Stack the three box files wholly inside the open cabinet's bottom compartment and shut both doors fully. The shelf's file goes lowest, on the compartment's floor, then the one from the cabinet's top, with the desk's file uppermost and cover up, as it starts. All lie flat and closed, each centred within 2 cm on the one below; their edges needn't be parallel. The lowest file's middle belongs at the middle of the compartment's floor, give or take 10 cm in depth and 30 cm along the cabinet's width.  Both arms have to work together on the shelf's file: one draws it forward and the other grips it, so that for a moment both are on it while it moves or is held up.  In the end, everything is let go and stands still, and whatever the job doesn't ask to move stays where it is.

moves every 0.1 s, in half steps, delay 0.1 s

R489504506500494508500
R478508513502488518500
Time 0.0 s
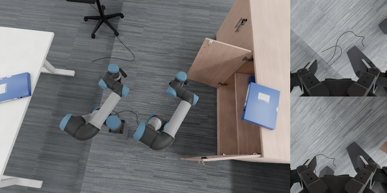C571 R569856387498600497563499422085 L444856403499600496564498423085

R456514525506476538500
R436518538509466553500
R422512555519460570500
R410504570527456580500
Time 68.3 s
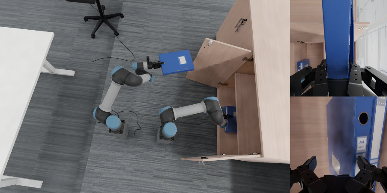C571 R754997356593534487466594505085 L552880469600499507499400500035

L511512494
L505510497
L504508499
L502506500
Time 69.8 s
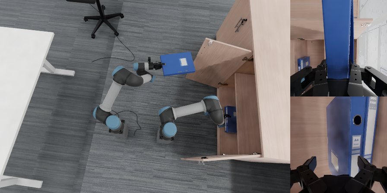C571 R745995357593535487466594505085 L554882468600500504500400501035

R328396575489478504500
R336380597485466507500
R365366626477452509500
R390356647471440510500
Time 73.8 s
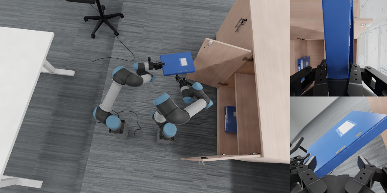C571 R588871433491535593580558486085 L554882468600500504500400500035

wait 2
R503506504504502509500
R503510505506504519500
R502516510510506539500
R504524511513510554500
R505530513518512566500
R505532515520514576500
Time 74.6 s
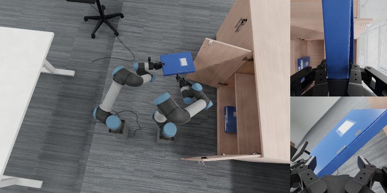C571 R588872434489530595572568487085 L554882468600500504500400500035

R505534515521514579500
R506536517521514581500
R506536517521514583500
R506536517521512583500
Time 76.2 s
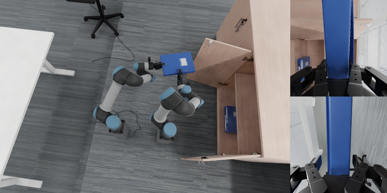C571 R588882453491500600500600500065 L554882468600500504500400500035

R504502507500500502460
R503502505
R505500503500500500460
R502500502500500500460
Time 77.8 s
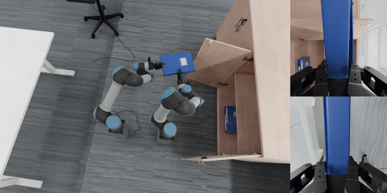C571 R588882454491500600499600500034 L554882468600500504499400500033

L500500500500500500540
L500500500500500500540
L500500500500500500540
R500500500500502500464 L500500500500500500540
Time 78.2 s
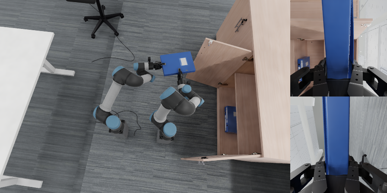C571 R589882454491500600499600500036 L554882468600499504499400500049

R500500500500500500465 L500502500500500500529
R498500500500500500465 L500502500500500500515
L500502500500500500511
hold
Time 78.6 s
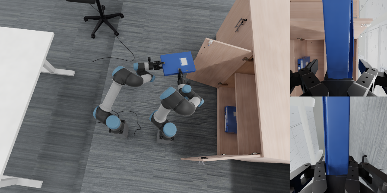C571 R589882454491500600499600500035 L554882468600499504499400500083

hold
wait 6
L482500500
L463500499
L424500497
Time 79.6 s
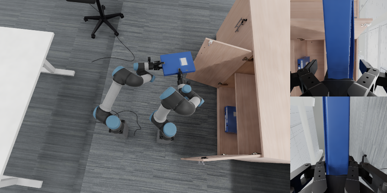C571 R588882454491500600499600500035 L553882468600499504499400500085

L389498496
R514514489500508500490 L352496486500496500500
R526526476500514500490 L327494475500492500500
R553554452500530500490 L316494450500480500500
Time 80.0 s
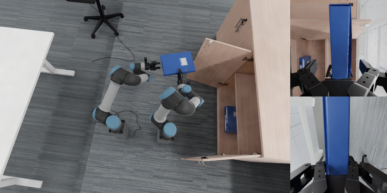C571 R589882454492500600499600500035 L542883467600500504500400501085

R578580431500542500490 L313492426500468500500
R602606409500556500490 L329492415500462500500
R618624392500566500490 L346492409500458500500
R629636381500574500490 L377492421500464500500
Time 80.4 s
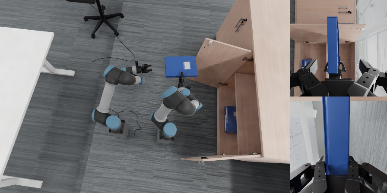C571 R597890447507500600500600500035 L521883460599500515500400501085

R633642372500576500490 L405492436500470500500
R636644368500578500490 L436492456502480500500
R636646366500578500490 L460492474502488500500
R637646363500580500490 L477492486502492500500
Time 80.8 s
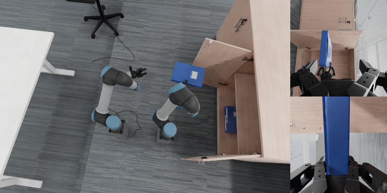C571 R613907433537500593500600500035 L509883452596500527500400501085

R635646364500580500490 L487492495
R635646364498580500490 L491492498
R635648362498580500490 L494494499
R633648362498580500490 L496494501
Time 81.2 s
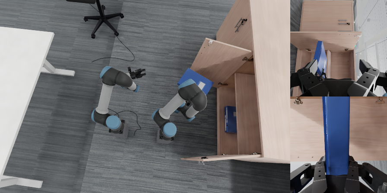C571 R629924417565500576500600500035 L507883451596500529500400500085

R635648362500580500490 L498496500
R635648362500580500490
R633648362500578500490
R633650362500578500490
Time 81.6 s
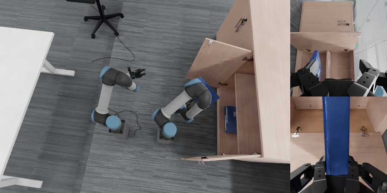C571 R646941401586500551500600500035 L506882451595500530500400500085

R633650362500578500490
R631650363500580500490
R631650363500580500490
R622640370500574500490
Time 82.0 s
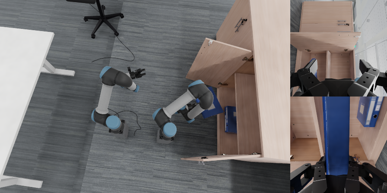C571 R662959386598500521500600500035 L506882451595500530499400500085

R614632378500570500490
R590608400500556500490
R571588420500546500490
R546560446500530500490
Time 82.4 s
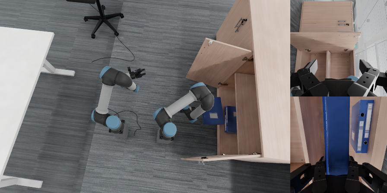C571 R676974372600500492500600500035 L506882451595499530499400500085

R526538466500518500490
R514522479500510500490
R506514489
R502508491
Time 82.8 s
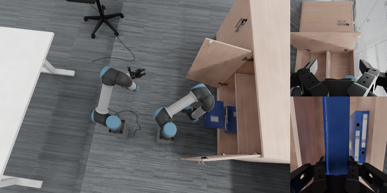C571 R680979367599500483500600500035 L506882451595499530499400500085

R501508494
R499506496
R500504498
hold
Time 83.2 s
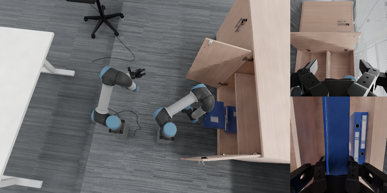C571 R680980366598500482500600500035 L506882451595500530500400500085

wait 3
R518502498
R538506496
R580512490
R618520486
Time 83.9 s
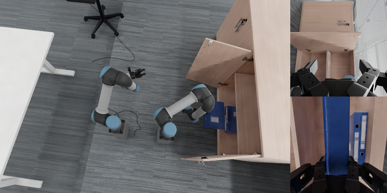C571 R682981366598500482500600500035 L506882451595500530500400500085

R655526480
R683532476
R703534472
R712536470
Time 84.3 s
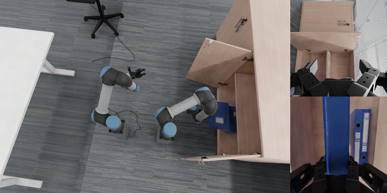C571 R699984364598500482500600500035 L506882451595500530500400500085

R716536469
R716536469500502500490
R696538472
R676538474
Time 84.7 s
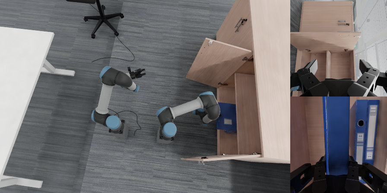C571 R724988360598500481500600500035 L506882451595500530500400500085

R633540481
R597542486
R563540491
R542538495
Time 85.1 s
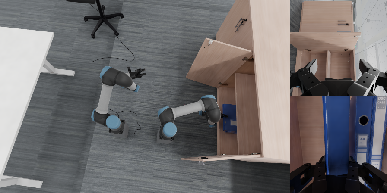C571 R742993358598500480500600500035 L506882451595500530500400500085

R526528497
R514518499
R508510500500498500526
R504506499500498500526
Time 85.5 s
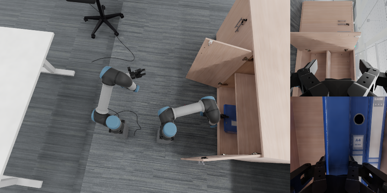C571 R746997357598500480500600500035 L506882451595500530500400500085

R502502500500498500526
R502502500500500500526
R500500500500500500525
R500500500500500500511
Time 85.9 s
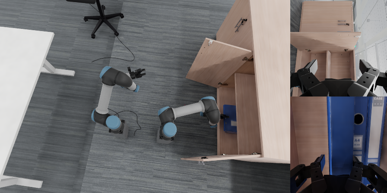C571 R746997357598500481500600500051 L506882451595500530500400500085

hold
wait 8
R478500504
R459500509
R429494515501500506500
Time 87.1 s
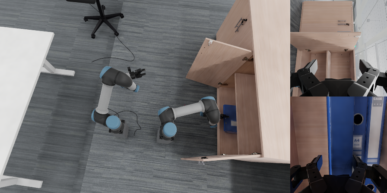C571 R746997357598500481500600500061 L506882451595500530500400500085

R406484519502498510500
R428464515506496527523
R455446509507494543523
R492434502509492553523
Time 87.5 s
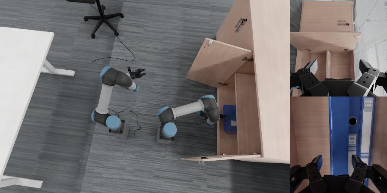C571 R736997358598506482494600501061 L506882451595500530500400500085

R518426496511490561523
R543440491510492547514
R561454489507494533500
R575468488504498520500
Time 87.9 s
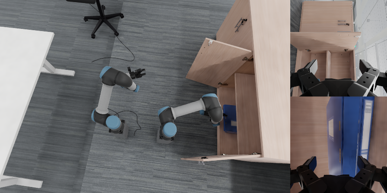C571 R736991358595529486472596503085 L506882451595500530500400500085

R585476488502498510500
R586482490
R584486491
R570490492
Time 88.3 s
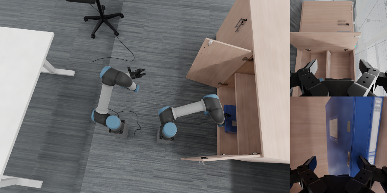C571 R745988357593535487465594504085 L506882451595500530500400500085

R558494494
R540496496
R526498499
R516498499
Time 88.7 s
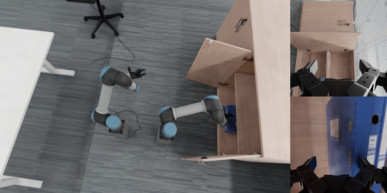C571 R752987356593535487465594504085 L506882451595500530500400500085

R510498500
R506498501
R504498501
R504498499
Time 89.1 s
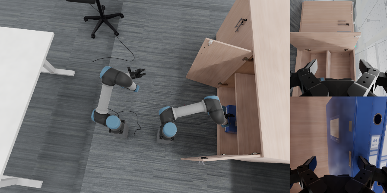C571 R753987356593535487465594504085 L506882451595500530500400500085

hold
hold
R482496504
R463492508
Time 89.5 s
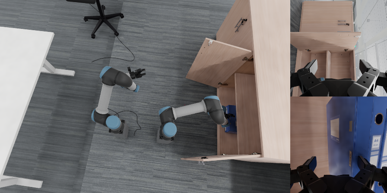C571 R754987356593535487465594504085 L506882451595500530500400500085

R424484518500500502500
R391472527501500504500
R354460536501500506500
R329452542504500507500
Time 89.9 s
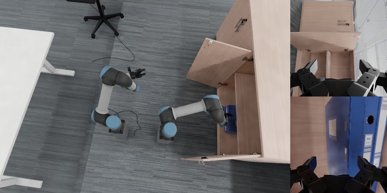C571 R746986357592536487464593504085 L506882451595500530500400500085

R309448546504502507500
R299444546502502508500
R309446544502502508500
R321450541502500508500
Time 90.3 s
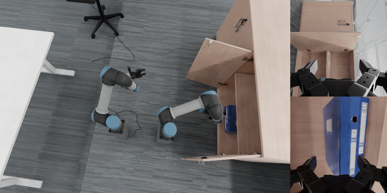C571 R725982362591539487461592505085 L506882451595500530500400500085

R355458532
R385466526
R424474516
R453480510
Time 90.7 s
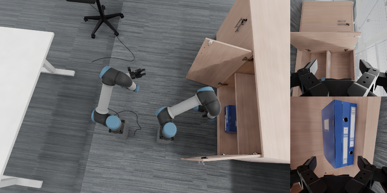C571 R706977367590542488458591505085 L506882451595500530500400500085

R475486505
R489488504
R495490503
R498492502
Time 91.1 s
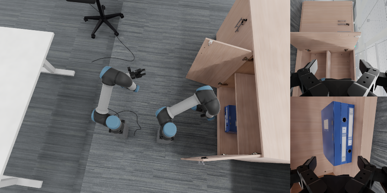C571 R702976367590543488458590505085 L506882451595500530500400500085

R500494502
hold
hold
hold
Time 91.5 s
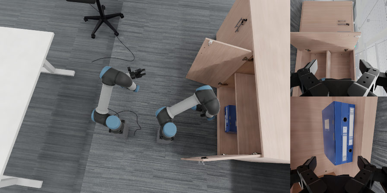C571 R702975368590542488458591506085 L506882451595500530500400500085

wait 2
R489492515500496500500
R475484530502494498500
R450464564502486491500
R425446591503478487500
R402428620505470483500
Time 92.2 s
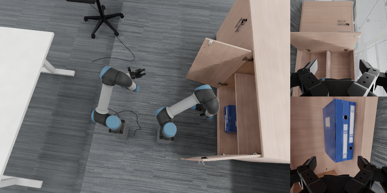C571 R699973371591541490459591505085 L506882451595500530500400500085

R384416640504466481500
R373406655506462478500
R366402663506460478500
R363400665506460478500
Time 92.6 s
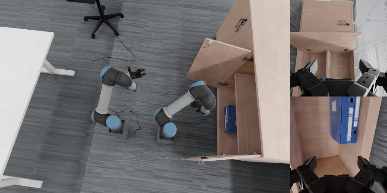C571 R687964387594534503466594502085 L506882451595500530500400500085

R361398666506458478500
R361398666506458478500
R361398666505458476500
R359398666505460476500
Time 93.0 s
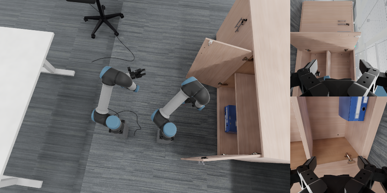C571 R673953405595526518473596500085 L506882451595500530500400500085

R359400666505460476500
R359400668505460476500
R361400668506460478500
R366402673506464478500
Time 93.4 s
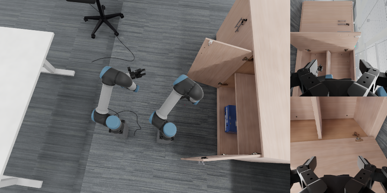C571 R654940427592515537484599498085 L506882451595500530500400500085

R373404677506466478500
R386408687504472481500
R395412695505478483500
R412420704503486485500
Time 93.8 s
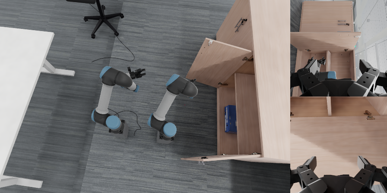C571 R639928449587507550493600499085 L506882451595500530500400500085

R423426712501494487500
R443440718500504492500
R460450723499512494500
R477460723499520496500
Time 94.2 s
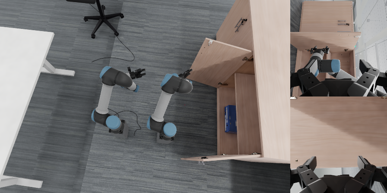C571 R630919474585501553499600500085 L506882451595500530500400500085

R489466723500524498500
R521476698500528500500
R548482672498530500500
R576492629498530500500
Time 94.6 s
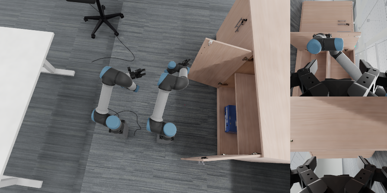C571 R630914501590500545500600501085 L506882451595500530500400500085

R597498592498528500500
R611504563498526500500
R619508543498526500500
R610510530498522500500
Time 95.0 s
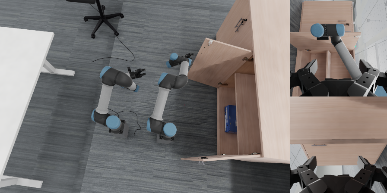C571 R640912514594500534500600500085 L506882451595500530500400500085

R599510522498520500500
R570510512498514500500
R544512507498508500500
R525512501
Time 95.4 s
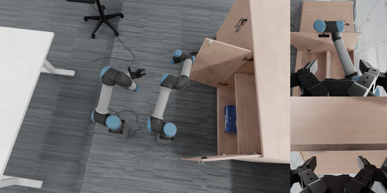C571 R652911518597500526500600500085 L506882451595500530500400500085

R512512500
R508512498
R504512497
R504512497
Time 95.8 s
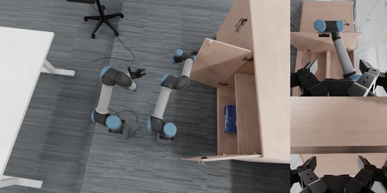C571 R654912518597500525500600500085 L506882451595500530500400500085

R502508498
R500506500
hold
hold
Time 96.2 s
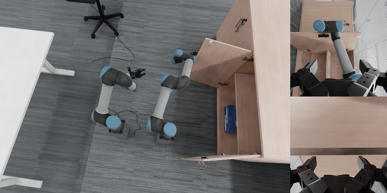C571 R654913518597500525500600500085 L506882451595500530500400500085

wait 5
R496498491500502500500
R490498480
R485498468500506500500
R482494461502506500500
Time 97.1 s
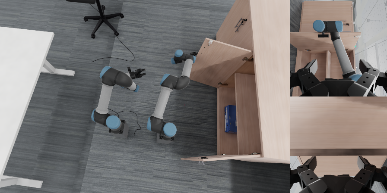C571 R654914517597501524500600499085 L506882451595500530500400500085

R480492453502508500500
R476490446502508500500
R474490436502510500500
R472490426502510500500
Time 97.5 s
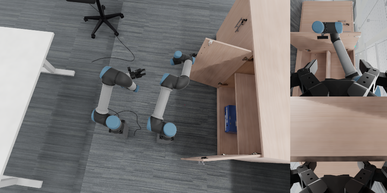C571 R652914511598501521500600499085 L506882451595500530500400500085

R469490408502514500500
R466490395502516500500
R465490368502518500500
R464490346502522500500
